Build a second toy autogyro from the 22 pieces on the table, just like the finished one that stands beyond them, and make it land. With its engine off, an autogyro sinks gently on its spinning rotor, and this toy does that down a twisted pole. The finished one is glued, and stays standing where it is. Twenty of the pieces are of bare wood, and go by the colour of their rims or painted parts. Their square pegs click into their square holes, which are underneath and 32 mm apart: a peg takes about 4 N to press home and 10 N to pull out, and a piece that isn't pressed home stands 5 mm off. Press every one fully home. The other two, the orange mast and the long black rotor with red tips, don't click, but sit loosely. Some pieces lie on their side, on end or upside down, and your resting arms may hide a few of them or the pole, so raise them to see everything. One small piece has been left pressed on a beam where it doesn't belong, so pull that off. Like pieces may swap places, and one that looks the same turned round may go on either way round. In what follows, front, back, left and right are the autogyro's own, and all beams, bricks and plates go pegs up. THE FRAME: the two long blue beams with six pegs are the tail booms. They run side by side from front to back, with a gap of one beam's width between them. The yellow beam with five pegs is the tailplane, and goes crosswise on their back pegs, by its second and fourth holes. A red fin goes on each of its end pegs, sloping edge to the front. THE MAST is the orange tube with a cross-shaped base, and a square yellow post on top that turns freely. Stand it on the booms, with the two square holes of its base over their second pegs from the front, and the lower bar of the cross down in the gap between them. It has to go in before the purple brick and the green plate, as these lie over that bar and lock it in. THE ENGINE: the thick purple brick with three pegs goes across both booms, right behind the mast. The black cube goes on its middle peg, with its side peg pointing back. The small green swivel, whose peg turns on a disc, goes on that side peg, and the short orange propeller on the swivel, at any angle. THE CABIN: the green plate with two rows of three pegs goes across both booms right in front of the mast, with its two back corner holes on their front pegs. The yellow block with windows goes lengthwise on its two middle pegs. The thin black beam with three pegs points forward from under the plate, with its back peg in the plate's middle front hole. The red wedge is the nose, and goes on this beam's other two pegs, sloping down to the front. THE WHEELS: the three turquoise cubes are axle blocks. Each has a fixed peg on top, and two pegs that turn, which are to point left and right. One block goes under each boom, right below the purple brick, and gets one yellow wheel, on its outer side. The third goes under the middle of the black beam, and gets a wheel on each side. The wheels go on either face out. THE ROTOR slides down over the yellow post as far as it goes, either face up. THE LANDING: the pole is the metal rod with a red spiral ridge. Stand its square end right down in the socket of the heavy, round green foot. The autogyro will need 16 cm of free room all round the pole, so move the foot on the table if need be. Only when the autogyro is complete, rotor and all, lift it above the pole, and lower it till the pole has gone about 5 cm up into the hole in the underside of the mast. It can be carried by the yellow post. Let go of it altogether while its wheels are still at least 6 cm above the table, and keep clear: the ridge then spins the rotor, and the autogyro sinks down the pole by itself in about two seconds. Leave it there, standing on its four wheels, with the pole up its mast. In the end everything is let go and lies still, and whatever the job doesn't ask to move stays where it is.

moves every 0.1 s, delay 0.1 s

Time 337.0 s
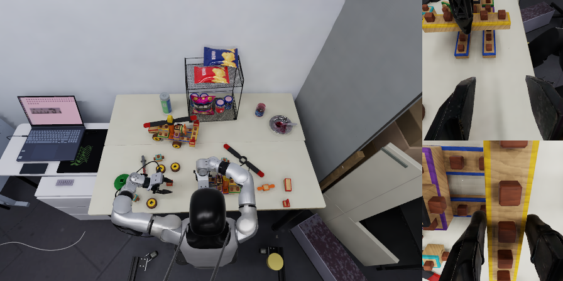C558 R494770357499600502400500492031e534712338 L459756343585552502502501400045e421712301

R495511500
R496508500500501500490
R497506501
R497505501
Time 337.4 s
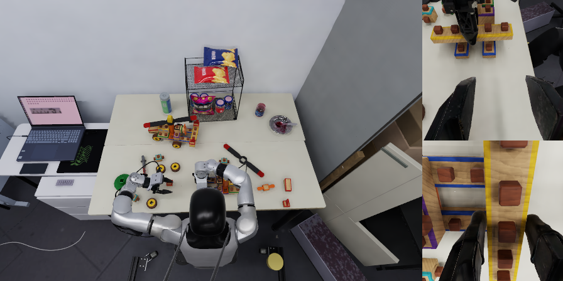C558 R492775355500600499400500493031e532715338 L459756343585552502502501400045e421712301

R497505501500501500490
R496505500
R496504501
R498501501
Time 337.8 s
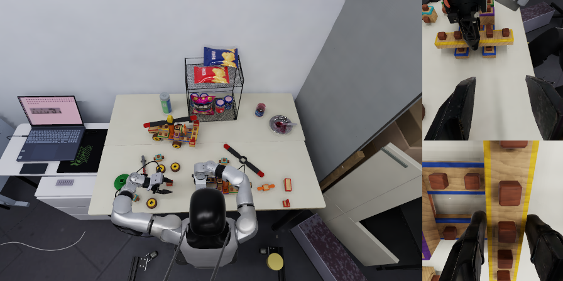C558 R491778355500600498400500494031e531717337 L459756343585552502502501400045e421712301

R499499502
R499497502
R499497503
R499497502
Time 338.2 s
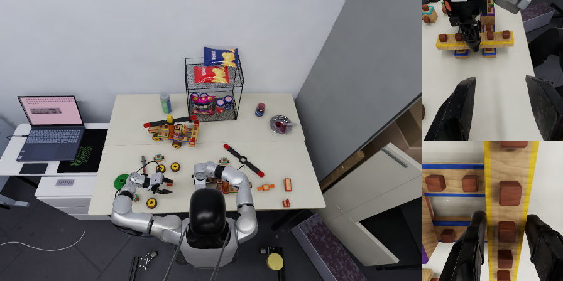C558 R491779355500600499400500494031e530718337 L459756343585552502502501400045e421712301

R499497502
R499497502
R499497502
R499498501
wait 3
R500502500500501499490
R501504501500502498490
R501505501
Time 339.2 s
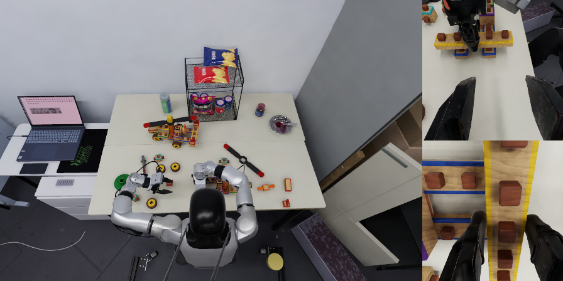C558 R491778355500600500400500494031e530717337 L459756343585552502502501400045e421712301

R502506500
R502506499
R502506499
R502505499
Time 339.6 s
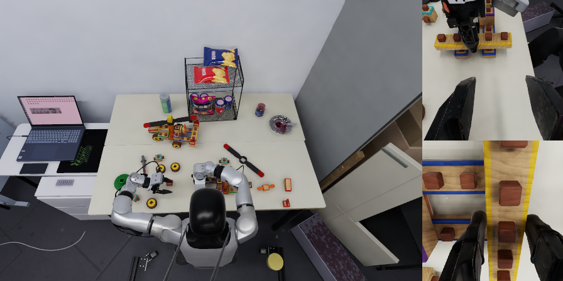C558 R491779355501600500400501496031e530718337 L459756343585552502502501400045e421712301

R501504499
R501503499
R501503499
R501503499
R501502500
hold
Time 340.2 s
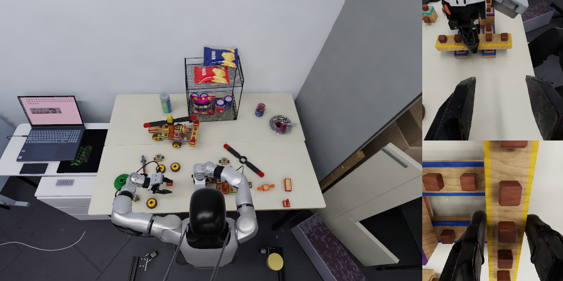C558 R491780355502600499400502496031e529718337 L459756343585552502502501400045e421712301

hold
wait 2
R500501500
R501502500
R501502500
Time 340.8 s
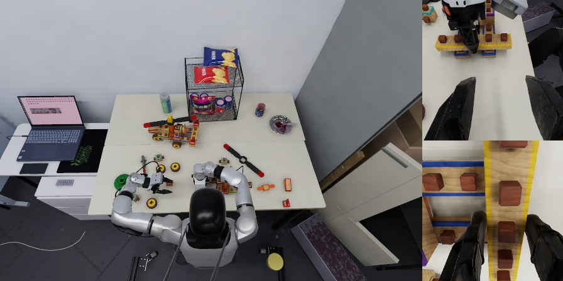C558 R491780355502600500400502496031e529719337 L459756343585552502502501400045e421712301

R500502500
R499502499
R499502499
R499502499
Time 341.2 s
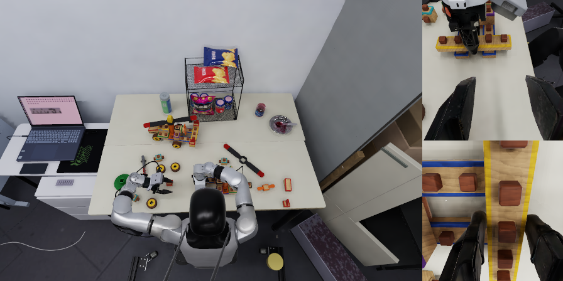C558 R491781356502600500400502496031e529719337 L459756343585552502502501400045e421712301

R500502500
R501501501
hold
R502500501
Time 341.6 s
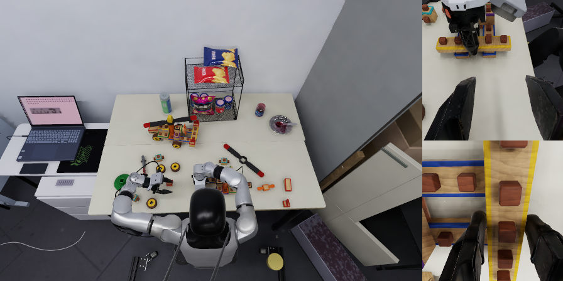C558 R491781356502600500400502496031e529719337 L459756343585552502502501400045e421712301

R503501500
R503501499
R502500498
R501500498
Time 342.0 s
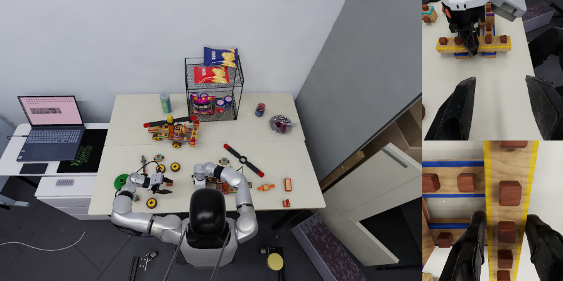C558 R491781356501600500400501496031e529719337 L459756343585552502502501400045e421712301

R501500498
R500500499
R499500500
R500501501
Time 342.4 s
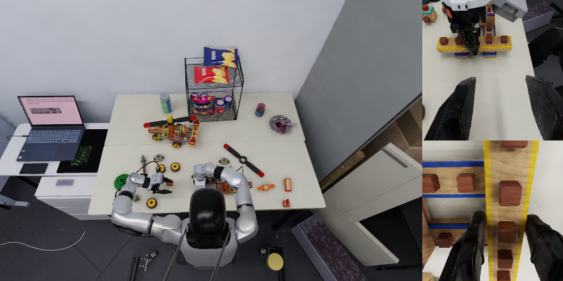C558 R491781355501600500400501496031e529719337 L459756343585552502502501400045e421712301

R500502501
R501502501
hold
hold
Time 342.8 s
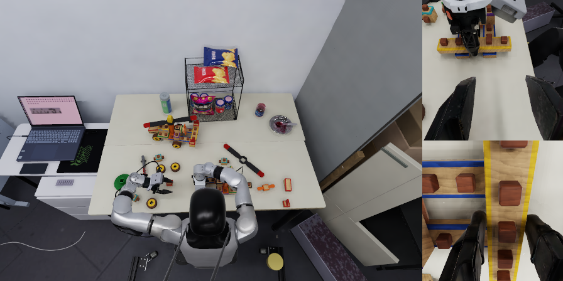C558 R491782355502600499400502496031e529720337 L459756343585552502502501400045e421712301

hold
R501504499
R502506499
R502509498499500499490
R502509497
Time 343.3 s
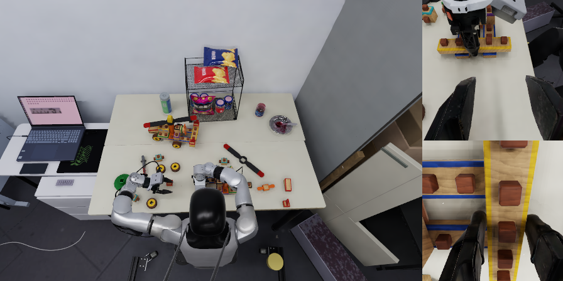C558 R491782355501600500400501495031e529720337 L459756343585552502502501400045e421712301

R503510497
R503511496498500499490
R503511496
R503510496
